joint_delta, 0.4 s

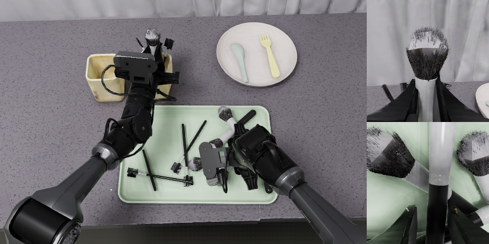R joints 30 100 -79 -11 62 -65, 352 -123 41, 28 -5 -96, 95 19 27, 29. L joints -27 116 -87 -40 -28 33, 568 77 168, 99 -15 -4, -15 -99 3, 18. Camera 8 -2 857, 47 1 -88, 1 -100 -1

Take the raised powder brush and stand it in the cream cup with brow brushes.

R499506499499492511499 L493529528539452449482
